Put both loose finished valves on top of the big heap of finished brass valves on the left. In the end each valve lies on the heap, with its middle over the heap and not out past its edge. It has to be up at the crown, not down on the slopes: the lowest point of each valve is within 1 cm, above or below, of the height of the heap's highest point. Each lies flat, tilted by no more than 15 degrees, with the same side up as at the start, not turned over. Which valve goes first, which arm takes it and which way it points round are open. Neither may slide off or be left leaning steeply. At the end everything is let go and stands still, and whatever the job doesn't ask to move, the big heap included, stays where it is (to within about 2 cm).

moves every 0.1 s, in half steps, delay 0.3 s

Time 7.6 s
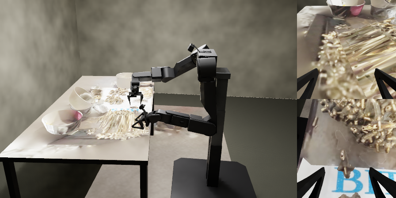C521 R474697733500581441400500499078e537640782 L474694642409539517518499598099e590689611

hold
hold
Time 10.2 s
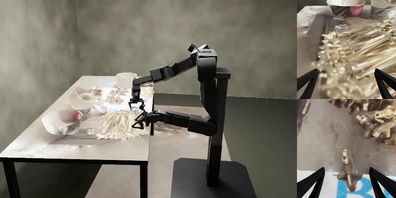C521 R475711732501582442400500498078e534637780 L474694642409539517518499598099e590689611

R501508496
R501508496
R503508495
R503508495500500500460
R501508496500500500460
R503508495500500500460
R504504489498500500460
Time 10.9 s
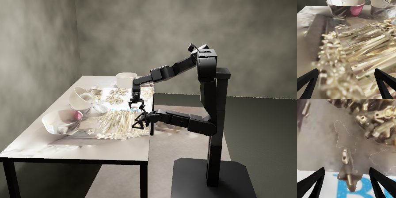C521 R475711732501582442400500499072e534637780 L474694642409539517518499598099e590689611

R509504493500500498467
R509504493498500498467
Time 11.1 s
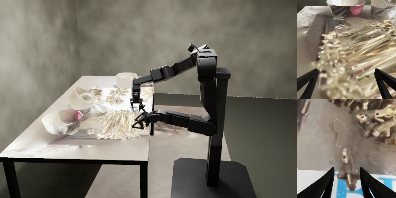C521 R475711732500582443400499499040e534637780 L474694642409539517518499598099e590689611

R508504489498498498467
R508484489
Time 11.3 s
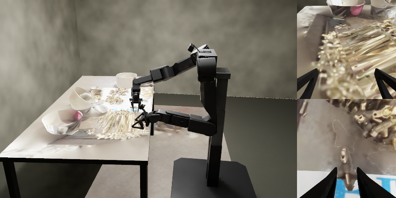C521 R475711732499582443400499499035e534637780 L474694642409539517518499598099e590689611

R506464487
R492430473494504501490
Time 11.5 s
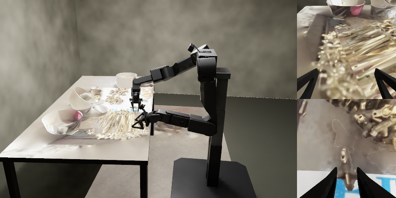C521 R474711732499582443400499499034e534637781 L474694642409539517518499598099e590689611

R474400463494512503490
R457394446493518507490e495480507
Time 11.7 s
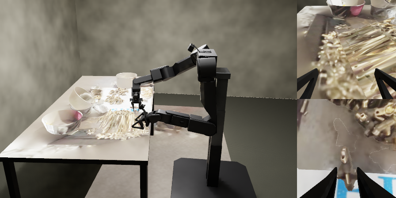C521 R476710732501584445400501499034e535637781 L474694642409539517518499598099e590689611

R452406436495520507490e484472498
R447434429503516504490
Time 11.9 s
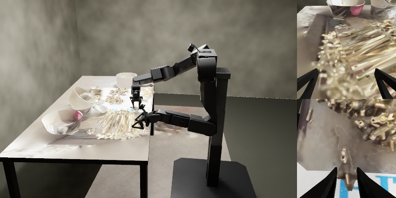C521 R475703730501584445400503503034e536638782 L474694642409539517518499598099e590689611

R432446409497518507490
R421466377495520505490
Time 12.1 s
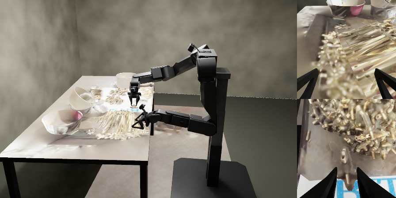C521 R470695725495582443401503513034e535637782 L474694642409539517518499598099e590689611

R415480363494522503490
R410484372496526501490
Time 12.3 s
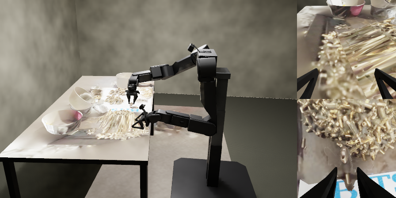C521 R464690722489584446402501522034e533635780 L474694642409539517518499598099e590689611

R406486385498530502490
R426498412498524502490
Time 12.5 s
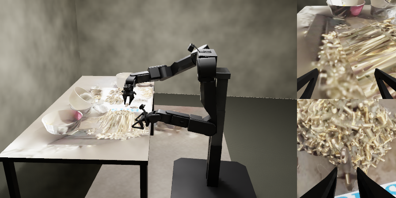C521 R457689709484583446404501529034e528635772 L474694642409539517518499598099e590689611

R450512435498516500490
R474520474500510500490
